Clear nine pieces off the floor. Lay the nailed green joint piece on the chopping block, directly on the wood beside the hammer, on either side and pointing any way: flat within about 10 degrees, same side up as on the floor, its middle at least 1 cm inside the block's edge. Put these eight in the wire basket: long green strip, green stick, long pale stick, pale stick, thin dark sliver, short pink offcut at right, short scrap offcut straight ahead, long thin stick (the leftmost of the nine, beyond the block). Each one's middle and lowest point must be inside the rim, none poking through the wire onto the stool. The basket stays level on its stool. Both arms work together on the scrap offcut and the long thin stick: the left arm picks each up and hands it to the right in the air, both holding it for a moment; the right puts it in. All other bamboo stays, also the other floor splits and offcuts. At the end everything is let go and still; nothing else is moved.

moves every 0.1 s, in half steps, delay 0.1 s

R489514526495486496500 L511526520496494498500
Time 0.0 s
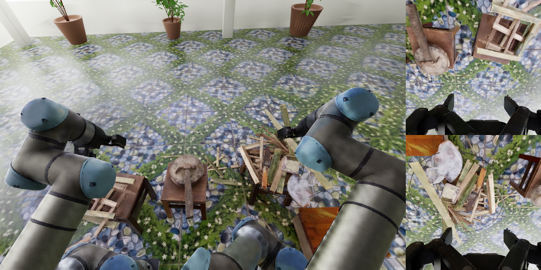C546 R585634368499587549400500499087 L414636362499589545400500498088

R477530551491472491500 L524550539493486495500
R459552589486452487492 L542588569490476493500
R453560606484442486492 L550606581488472493500
R444570622482432486486 L555620592485470494493
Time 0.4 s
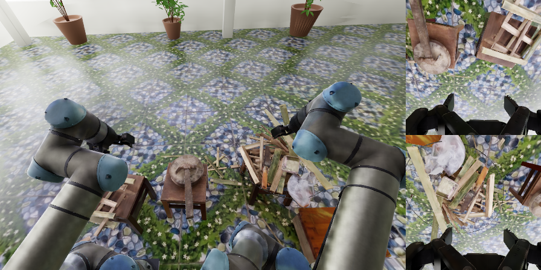C546 R580640378495590543402504479083 L419646369498591542401503488088

R445570624483430488493 L555622592485468494493
R442572625484428491487 L557622595485466494488
R444572626485428494493 L557624593487466494495
R442572625489428495487 L557622593486466496490
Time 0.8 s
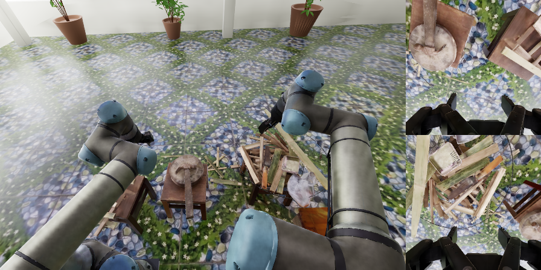C546 R570653400485595529421506439069 L429668386494594532405505468078

R442574625490428498493 L559620594486466496495
R442572625493428501487 L557620593488466497490
R442572625492428503493 L559622594488464497495
R443572624495428507491 L560624592489464500491
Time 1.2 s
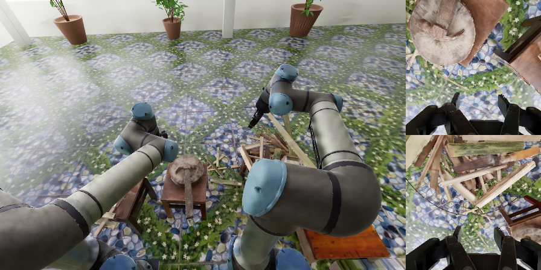C546 R560666423476596515456503410056 L439689403491597523415504448068

R442572621496428509500 L560622592489462500500
R450564609500436511500 L560624588489462500491
R455556596500446511500 L562624588491460500495
R466544572500460509500 L565626586490458502491
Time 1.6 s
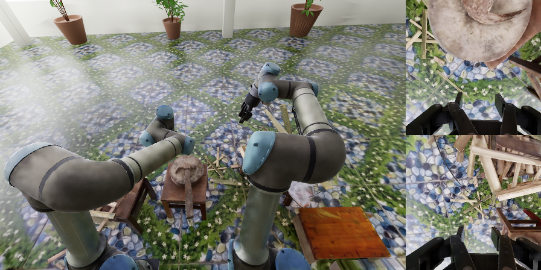C546 R550678444468595501496500400050 L450711419487598514429500429058

R473536556499468506500 L567626582492458503495
R485520528500482504500 L569628576494454504492
R494508513499492502500 L571630571496450505495
L575632564499444506500
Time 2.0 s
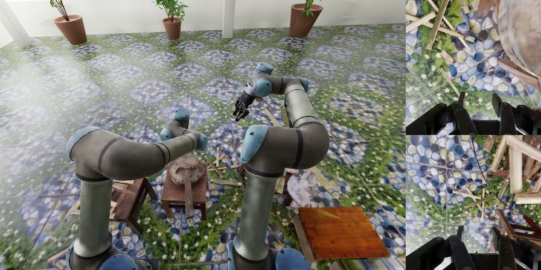C546 R546683453465593495514500401050 L462734434483598505451496413050

L577632558501442507500
L580634553505440509500
L581632549504438511500
L574620541504444511500
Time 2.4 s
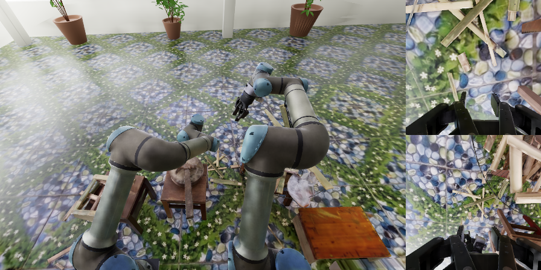C546 R546683453465593495514500401050 L476757444478597499486496401047

L568606534505450509500
L550582524506462507500
L539566520506470507500
L518534508503484503500
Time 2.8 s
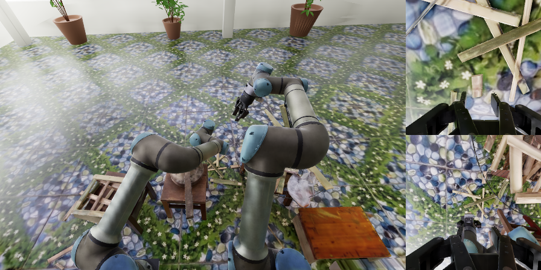C546 R546683453465593495514500401050 L487775450474596495516499401047

L507516503501494503500
hold
hold
hold
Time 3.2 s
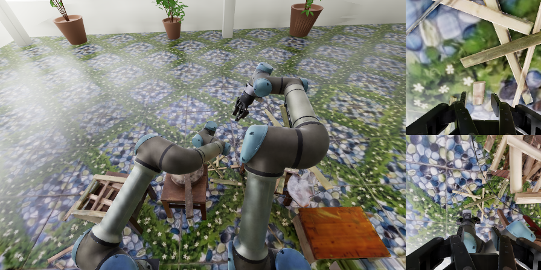C546 R546683453465593495514500401050 L489778451472596494520500402047

hold
L495518496498502504500
L488536493498504505500
L488544493498502505500
L495538498
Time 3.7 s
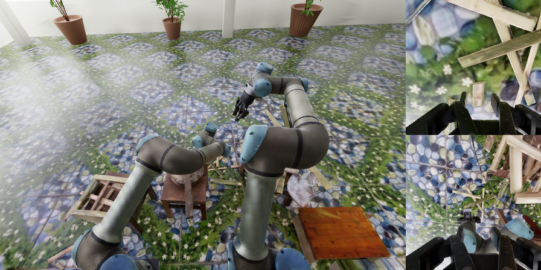C546 R546683453465593495514500401050 L487781450470595494519500402047

L498528499
L502520501
L500514500
L500512500
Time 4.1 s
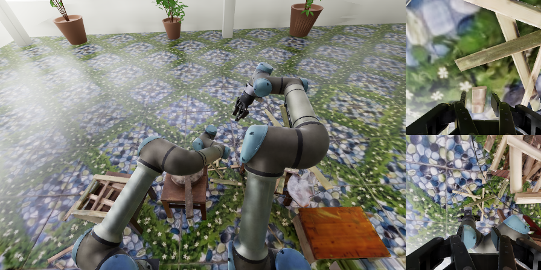C546 R546683453465593495514500401050 L487786450470595493519499402047

L500506500
hold
hold
hold
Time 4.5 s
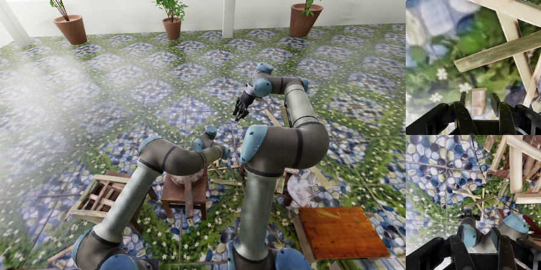C546 R546683453465593495514500401050 L487787450470595493519499402047

L502500501500502500460
L502500501500502500460
L500500500500502500460
L500502500500500500472
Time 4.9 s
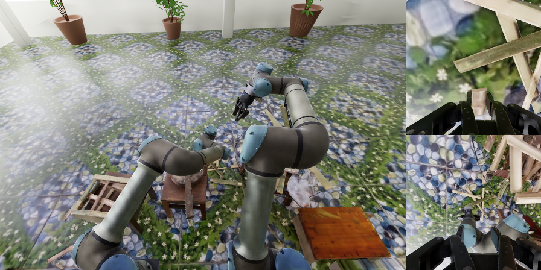C546 R546683453465593495514500401050 L487787450470595494519499402027

L500502500500500500475
L498500499500500500475
L498468499500500500475
L498436499
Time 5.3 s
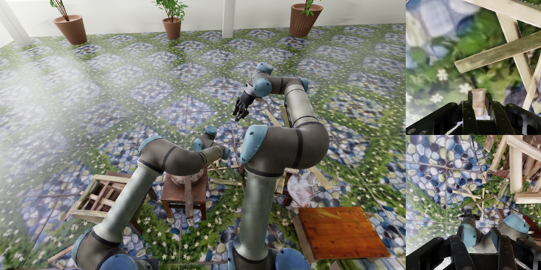C546 R546683453465593495514500401050 L487787450470595494519500402025

L508386501495516496490
L516362503491532491490
L530356500485560485490
L537370501482574481490
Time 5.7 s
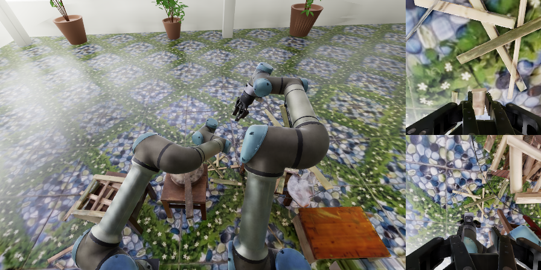C546 R546683453465593495514500401050 L489768450472596494506496400025

L544390500483586479490
L544402500485586480490
L544412500487586479490
L543418502487586479490
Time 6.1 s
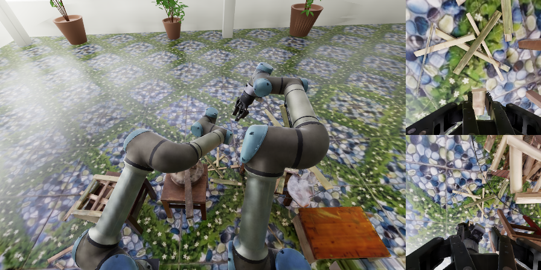C546 R546683453465593495514500401050 L496749450481598496455488411025

L544424500491586481490
L545424502493586482490
L546426500497588481490
L545428502497588481490
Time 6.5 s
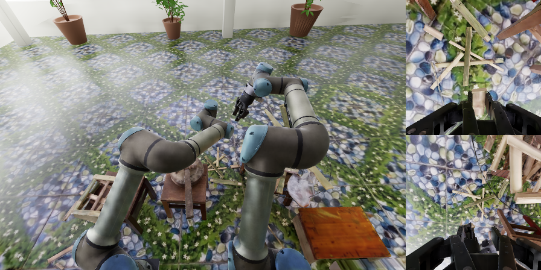C546 R546683453465593495514500401050 L503736450491600497415491448025

L544430500499588482490
L545432502501588483490
L546430500505588483490
L546430500507588484490
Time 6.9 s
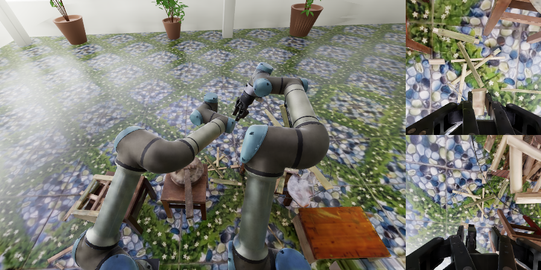C546 R546683453465593495514500401050 L511725450501600499400501500025

L546430500509588484490
L546432500509588484490
L546430500514588484490
L546430500515586485490
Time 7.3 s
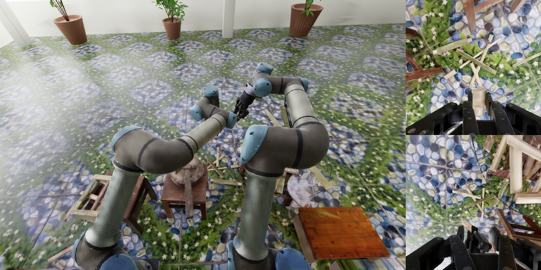C546 R546683453465593495514500401050 L519713451511599501416509553025

L546430500517586486490
L548432501517584486490
L542438499519576487490
L538446499518566488490
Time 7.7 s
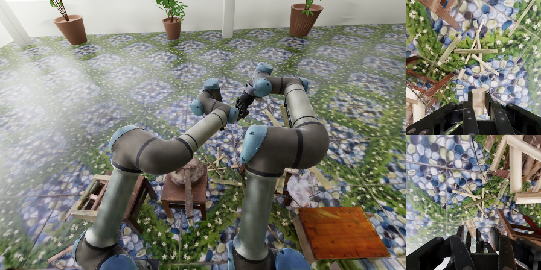C546 R546683453465593495514500401050 L527702451521598502455507589025

L530456500515550491490
L526466501511538494490
L513482499506520496490
L505494498503508499490
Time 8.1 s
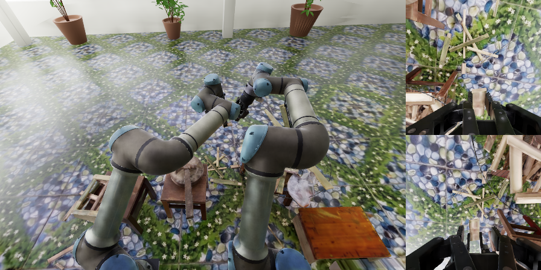C546 R546683453465593495514500401050 L532695451527596504484501599025

L503494499
L500496500
L501496498
L500494500
